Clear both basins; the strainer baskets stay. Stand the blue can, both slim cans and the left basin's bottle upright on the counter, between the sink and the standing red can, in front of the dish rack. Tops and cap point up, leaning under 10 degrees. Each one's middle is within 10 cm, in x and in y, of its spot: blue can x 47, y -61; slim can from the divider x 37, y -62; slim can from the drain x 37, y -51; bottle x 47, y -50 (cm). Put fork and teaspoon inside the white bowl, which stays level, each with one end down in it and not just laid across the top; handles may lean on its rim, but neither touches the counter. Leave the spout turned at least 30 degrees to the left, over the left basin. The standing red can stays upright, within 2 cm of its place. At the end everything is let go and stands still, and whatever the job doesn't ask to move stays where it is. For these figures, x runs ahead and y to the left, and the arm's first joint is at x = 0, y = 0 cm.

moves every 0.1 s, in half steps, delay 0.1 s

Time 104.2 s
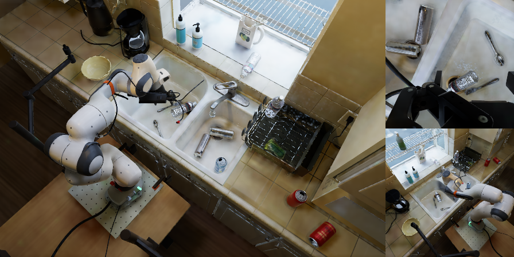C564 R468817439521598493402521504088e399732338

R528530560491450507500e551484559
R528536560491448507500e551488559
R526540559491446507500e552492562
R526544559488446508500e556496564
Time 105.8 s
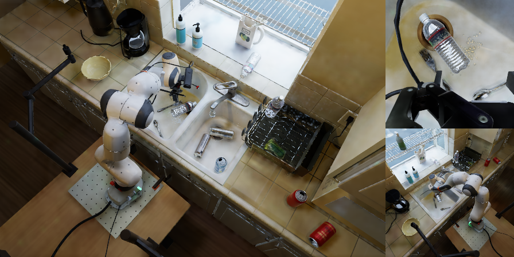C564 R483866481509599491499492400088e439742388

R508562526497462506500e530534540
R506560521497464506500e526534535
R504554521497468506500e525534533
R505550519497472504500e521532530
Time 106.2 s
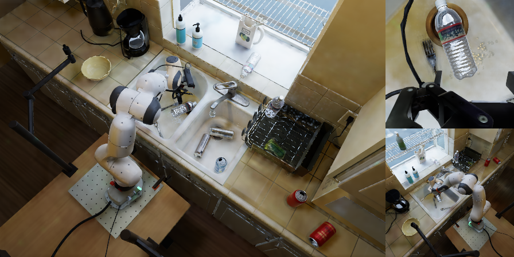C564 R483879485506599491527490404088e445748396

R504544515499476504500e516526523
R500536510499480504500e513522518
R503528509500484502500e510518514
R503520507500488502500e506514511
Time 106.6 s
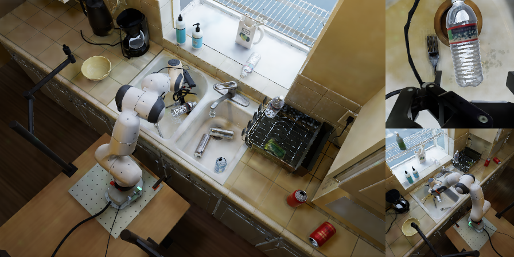C564 R483887487505599491542490410088e448753400

R503512505500494500500e505508507
R504504503e502504502
hold
hold
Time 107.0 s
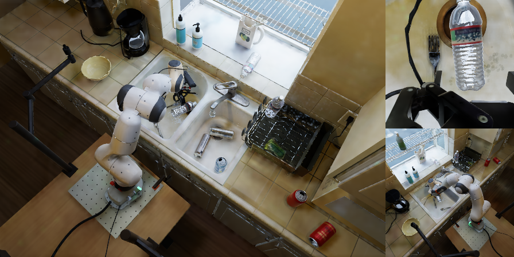C564 R483889488505599491544490411088e449755401

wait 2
R508518501500496502500
R514536500499494506500
R520552501499494508500
R518548501501496508500
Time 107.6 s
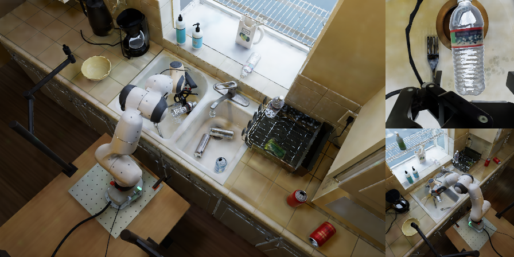C564 R486895488503599490547490412088e451758403

R512542502501496506500
R510542502501494506500
R510546502499494506500
R510542502499496506500
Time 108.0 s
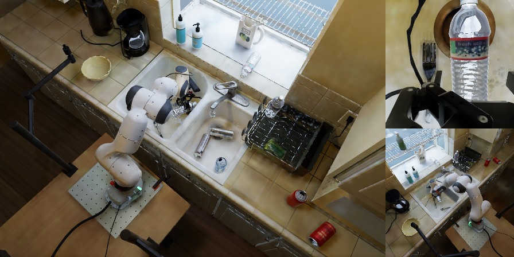C564 R488904487499600490551492414088e456765406

R506526501
R502518500
R500518500502498502500
R500520500
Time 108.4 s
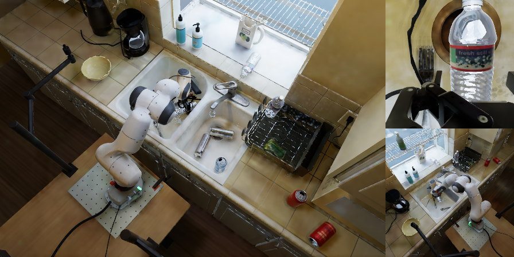C564 R489909487498599490552492415088e458769407

R504518501
R504512501500498502500
R502512500
R500514498
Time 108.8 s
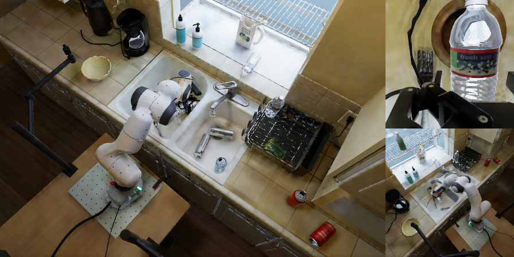C564 R489913487497599490553493415088e459771408

R500512498
R502506500
hold
hold
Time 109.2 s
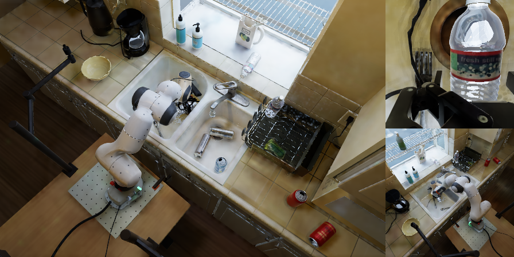C564 R489914487496599490553493415088e460772408

hold
hold
R500502500500500500460
R500502500500500502460
R500500500500500500460
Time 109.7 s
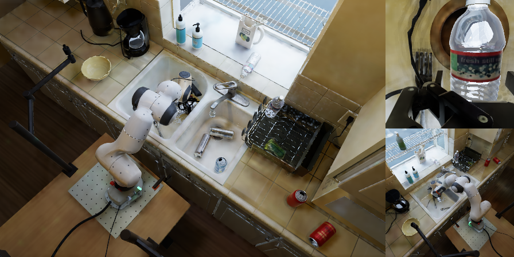C564 R489914487496599490553493415076e460772408

R500498500500500500460
R498498500500500500460
R498500500500500500460
R498500500500500500460
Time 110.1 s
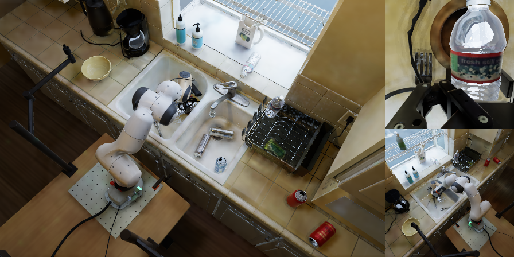C564 R489914487496599490553493415064e460772408

R500498500500500500460
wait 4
R500482500
R500464500500500498490
R501422496503502492490
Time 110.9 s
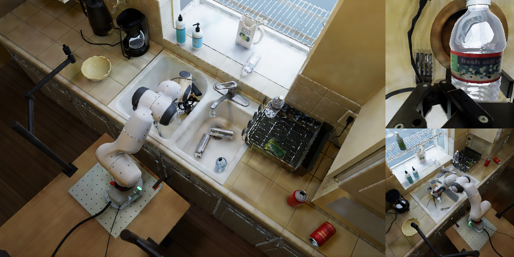C564 R490911487497599490553493416064e458768407

R502396490504504487490
R503384480508504479490
R504390474508506475490
R506398466509506473490
